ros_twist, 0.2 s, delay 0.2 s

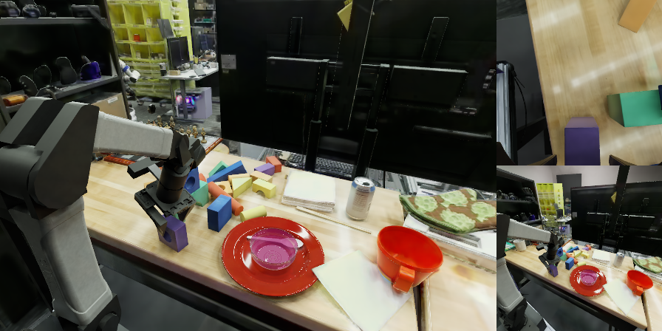R 287 79 65, 6 46 -89, 99 -15 -1, 61. Camera -88 -338 537, 77 41 -49, 47 -88 1

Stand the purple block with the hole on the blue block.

twist: {linear: {x: 0.005, y: 0.001, z: 0.001}, angular: {x: 0.01, y: -0.03, z: 0.00}}
gripper: {position: 0.060}
